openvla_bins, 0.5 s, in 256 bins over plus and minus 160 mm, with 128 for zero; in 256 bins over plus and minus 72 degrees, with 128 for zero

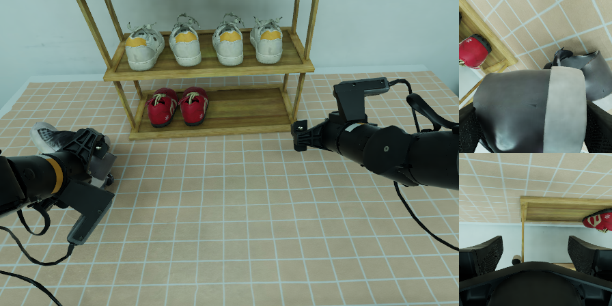R 174 -52 529, -13 -25 96, -99 13 -10, 86. L -250 23 475, -7 -6 100, -58 81 1, 73. Camera 496, -2 -68 -73

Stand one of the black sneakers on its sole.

128 128 128 128 128 128 222 239 127 159 130 176 167 82
